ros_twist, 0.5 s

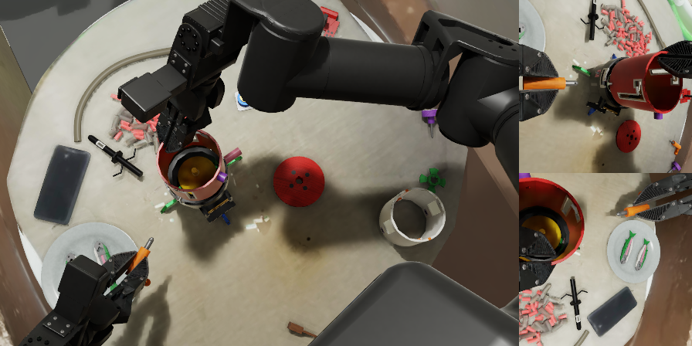R 454 -11 187, -7 48 -87, 99 14 0, 6. L 335 144 154, 26 -59 -77, -92 -40 0, 16. Camera 182 20 1005, 17 -13 -98, -61 -79 0

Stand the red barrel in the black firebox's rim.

right_twist: {linear: {x: -0.002, y: 0.000, z: -0.020}, angular: {x: 0.00, y: 0.00, z: -0.01}}
right_gripper: {position: 0.000}
left_twist: {linear: {x: 0.000, y: 0.000, z: 0.000}, angular: {x: 0.00, y: 0.00, z: 0.00}}
left_gripper: {position: 0.000}
